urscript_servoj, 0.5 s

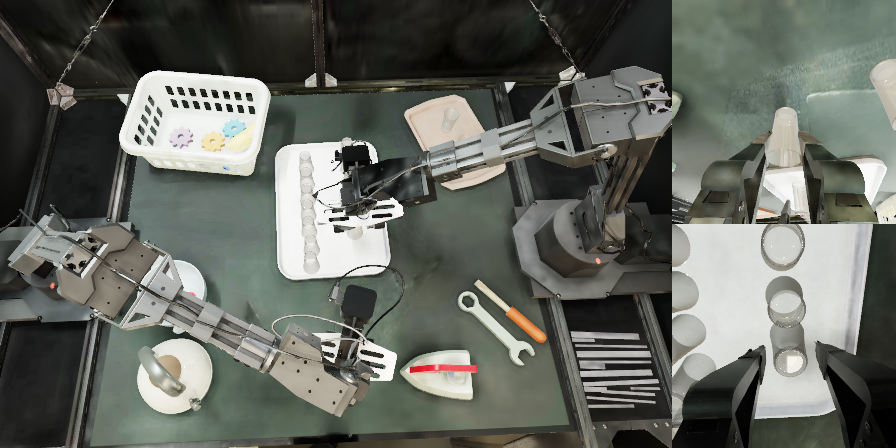R joints -2 19 13 -13 57 91, 58 -63 44, 17 0 -99, 4 -100 1, 45. L joints -29 47 -30 27 82 -108, -164 -33 40, 43 -12 -89, 26 96 0, 32. Camera -295 -3 842, 41 -2 -91, -5 -100 0
servoj([-0.0433, 0.3362, 0.2299, -0.2222, 0.9964, 1.5964]) # right
rq_move(66) # right
servoj([-0.5004, 0.8188, -0.5308, 0.4761, 1.4338, -1.8839]) # left
rq_move(122) # left

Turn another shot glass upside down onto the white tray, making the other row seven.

servoj([-0.0425, 0.3305, 0.2285, -0.2229, 0.9893, 1.5948]) # right
rq_move(63) # right
servoj([-0.5004, 0.8187, -0.5301, 0.4775, 1.4336, -1.8843]) # left
rq_move(144) # left
